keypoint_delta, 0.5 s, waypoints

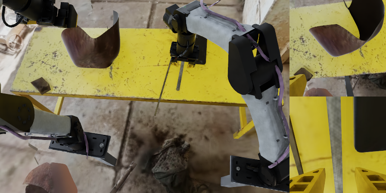R 87 676 456, 1 100 -2, 97 -1 -24, 35. L -293 405 443, 7 90 43, 98 1 -18, 94. Camera 699, -8 90 43, 100 9 0

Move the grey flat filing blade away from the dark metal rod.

R499520501496500501505500499 L500500500
